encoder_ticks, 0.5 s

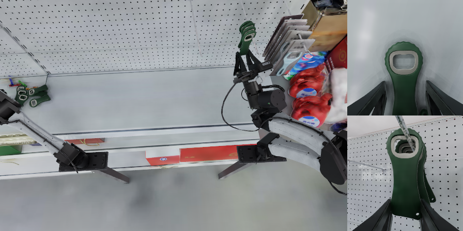R joints 34 54 18 64 14 -9, 276 -260 353, 84 28 46, 31 -95 2, 36. L joints 52 142 119 -59 -12 -54, 283 827 7, -8 24 -97, 96 29 0, 52. Camera -187 -3 928, 39 -1 -92, -4 -100 -1
2440,2662,2258,2777,2211,1947,36,2644,3662,3402,1379,1911,1439,52

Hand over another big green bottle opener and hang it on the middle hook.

2427,2697,2257,2833,2197,1957,0,2645,3660,3387,1390,1914,1440,0
